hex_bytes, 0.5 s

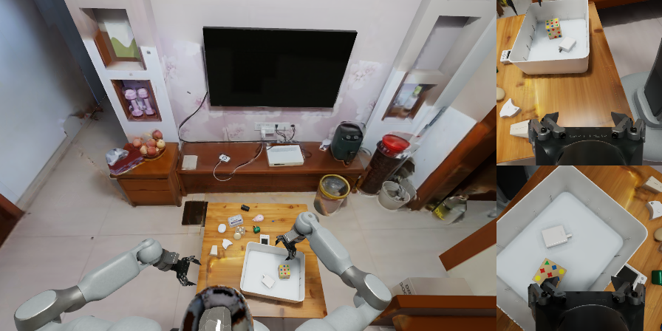R 199 1248 526, -29 95 -5, -51 -11 85, 87. L -207 1205 398, 58 81 -1, -15 9 -99, 87. Camera 1394, 2 74 68, 100 -2 0

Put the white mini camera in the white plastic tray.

7CFA7583B8C96AC409249800800800800800800261
